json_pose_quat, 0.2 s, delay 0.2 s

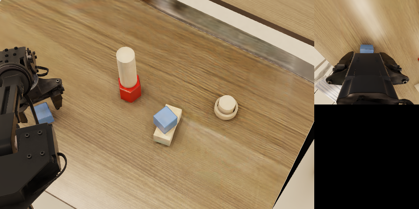R 223 207 49, -1 -1 -100, 83 -56 0, 50. Camera 12 -138 848, 36 20 -91, 48 -87 0
{"arm": {"position": [0.223, 0.207, 0.049], "rotation": [0.002, 0.884, 0.467, -0.007], "gripper": 0.050}}

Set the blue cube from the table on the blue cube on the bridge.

{"arm": {"position": [0.223, 0.206, 0.037], "rotation": [-0.002, 0.893, 0.449, -0.005], "gripper": 0.051}}
